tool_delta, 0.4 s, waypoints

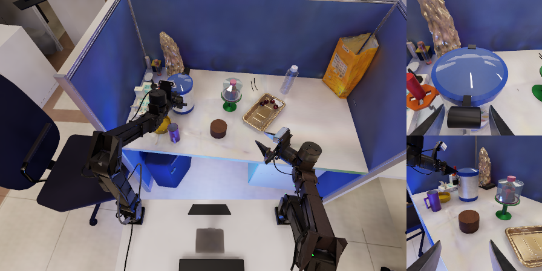R 225 724 430, -69 13 71, 72 -1 70, 55. L -147 732 672, 22 35 91, 97 0 -23, 51. Camera 916, -1 85 52, 100 1 0

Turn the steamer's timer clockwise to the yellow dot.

R500500500500500500501 L497500463500500500499
